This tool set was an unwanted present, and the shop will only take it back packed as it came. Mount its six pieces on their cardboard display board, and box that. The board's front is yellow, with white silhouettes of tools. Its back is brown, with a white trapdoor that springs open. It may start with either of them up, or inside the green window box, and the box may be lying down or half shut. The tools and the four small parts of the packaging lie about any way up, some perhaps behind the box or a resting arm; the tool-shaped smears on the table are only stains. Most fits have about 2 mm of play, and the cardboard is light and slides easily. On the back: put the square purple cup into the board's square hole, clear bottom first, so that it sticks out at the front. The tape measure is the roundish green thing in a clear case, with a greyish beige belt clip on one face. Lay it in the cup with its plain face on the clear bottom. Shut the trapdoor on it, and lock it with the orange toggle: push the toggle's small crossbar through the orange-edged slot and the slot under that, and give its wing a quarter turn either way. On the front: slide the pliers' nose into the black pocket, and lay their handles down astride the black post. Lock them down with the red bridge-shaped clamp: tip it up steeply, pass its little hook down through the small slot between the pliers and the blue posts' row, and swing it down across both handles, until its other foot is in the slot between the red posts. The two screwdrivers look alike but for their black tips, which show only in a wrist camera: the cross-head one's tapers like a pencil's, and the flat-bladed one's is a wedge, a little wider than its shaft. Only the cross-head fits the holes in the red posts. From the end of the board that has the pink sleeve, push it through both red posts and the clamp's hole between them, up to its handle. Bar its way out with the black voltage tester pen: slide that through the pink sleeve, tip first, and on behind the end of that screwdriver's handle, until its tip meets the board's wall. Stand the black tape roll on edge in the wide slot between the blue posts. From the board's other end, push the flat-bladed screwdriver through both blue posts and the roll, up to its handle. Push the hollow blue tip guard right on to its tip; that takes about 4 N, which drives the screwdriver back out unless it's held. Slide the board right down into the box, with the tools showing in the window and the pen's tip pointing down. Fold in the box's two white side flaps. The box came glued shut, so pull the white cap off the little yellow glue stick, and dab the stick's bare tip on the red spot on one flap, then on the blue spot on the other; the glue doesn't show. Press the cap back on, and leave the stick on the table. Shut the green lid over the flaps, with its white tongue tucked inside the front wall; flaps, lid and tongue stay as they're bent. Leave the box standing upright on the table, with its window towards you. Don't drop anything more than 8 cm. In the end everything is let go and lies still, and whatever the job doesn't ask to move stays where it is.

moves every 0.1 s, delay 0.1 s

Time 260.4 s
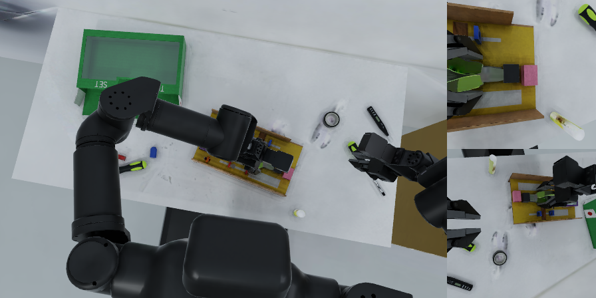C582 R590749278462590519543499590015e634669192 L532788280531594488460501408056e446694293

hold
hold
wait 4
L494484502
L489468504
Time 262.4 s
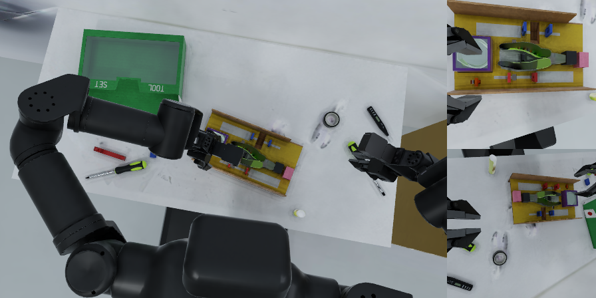C582 R590749278462590519543499590015e634669192 L494777284523597491462500407065e413678287

L455501503501499504500
L445501504501499504500
L435501505502498505500
L430501504502498505500
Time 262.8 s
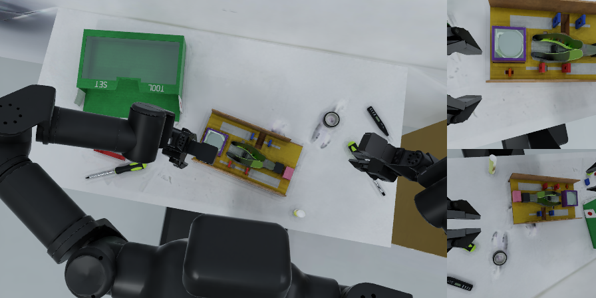C582 R590749278462590519543499590015e634669192 L474777286518598493463500407065e399673278

L429501504501497505500
L429501504501497505500
L430500505502497505500
L429501506502496505500
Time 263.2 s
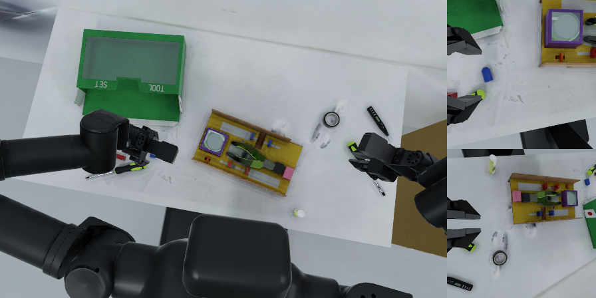C582 R590749278462590519543499590015e634669192 L445777288510599496464500407065e382673255

L431502506502496504500
L431503506503496503500
L428501508503496504500
L426501506502496506500
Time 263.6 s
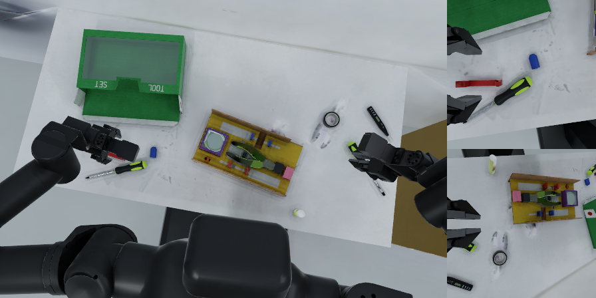C582 R590749278462590519543499590015e634669192 L416778290504600499466500406065e375686224

L455500504502497504500e502505482
L484500501e502505492
hold
hold
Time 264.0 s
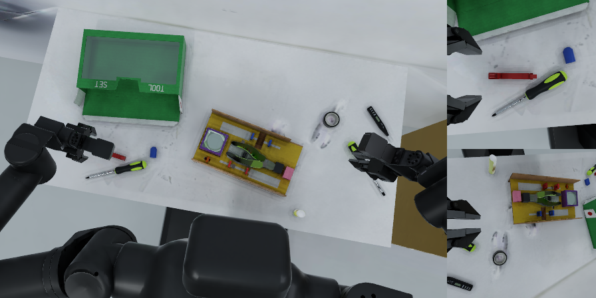C582 R590749278462590519543499590015e634669192 L402778291500600501469501405065e375688217

hold
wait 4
L503514498500500500474
L506528496500501500474
L505532495499501500482
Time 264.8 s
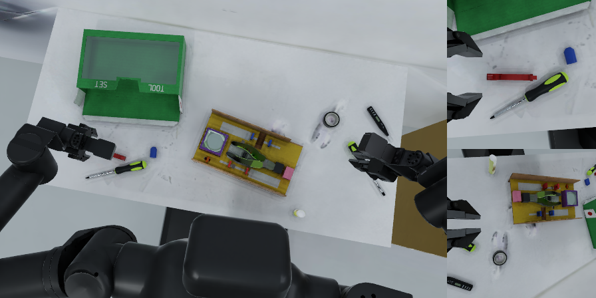C582 R590749278462590519543499590015e634669192 L402781291500600502469502405051e375688219

L503529496499500500495
L501526498
L500524498
L499514499
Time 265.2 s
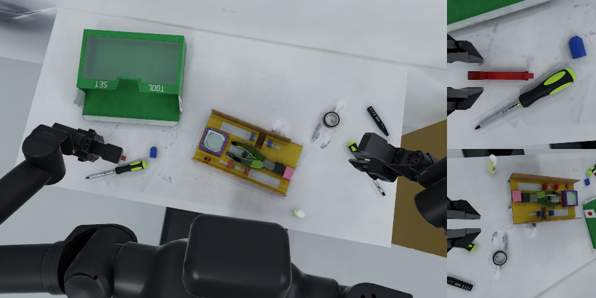C582 R590749278462590519543499590015e634669192 L404793290501600501468502405040e375686226

L499504499
hold
hold
hold
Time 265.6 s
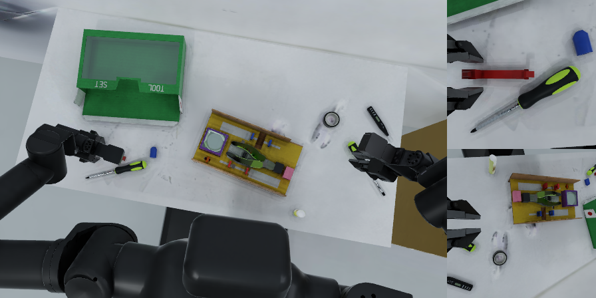C582 R590749278462590519543499590015e634669193 L403795290500600501468501405040e375685229

R480489506494494510523 L500500501500500500461
R461477512488489520523 L500500500500500500461
R455469521488487523516 L500500500500500500474
R457469521488487522500 L500500500500500500488
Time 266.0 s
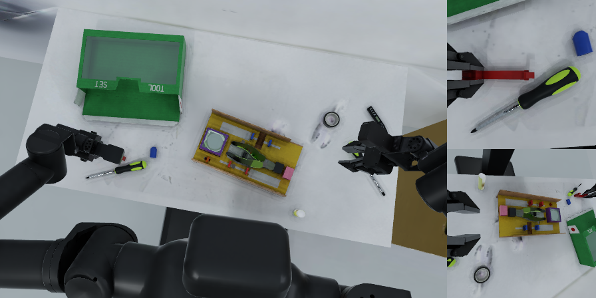C582 R580744279444583502531518593035e634671201 L403795290500600501468501405014e375685230

R457469520488487523500 L500500500500500500488
R456469519488487524500 L500500500500500500487
R455471518489488523500 L503481500500501499490
R453473517488488523500 L506462500500503498490
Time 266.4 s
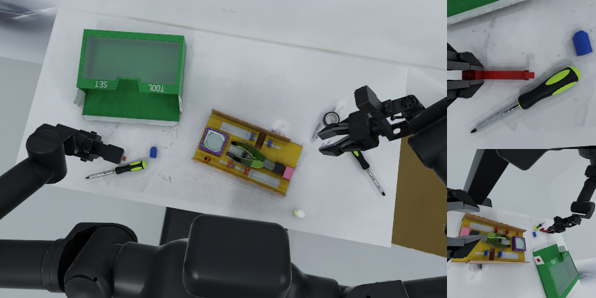C582 R561731286421556476502542591037e631677221 L403794289500600500468500405014e375686228

R449491502492492516500e483527532 L529459502505513490490
R445509489497496508500e487527516 L549463502508523483490
R466509487498497504500 L556467500509526481490
R488502494 L557469501510526481490
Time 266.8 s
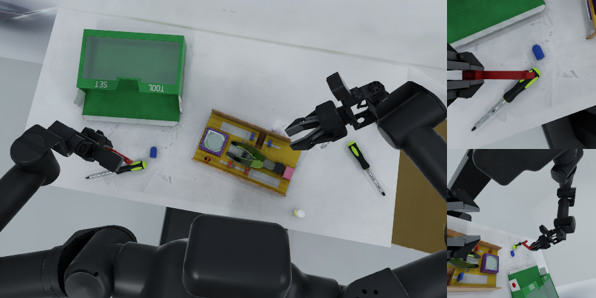C582 R542728286415537463484549586037e626685233 L418779289517598504448513416014e375687218

L558470499513527481490
L558470500515526482490
L557470499516525483490
L558470499518525483490
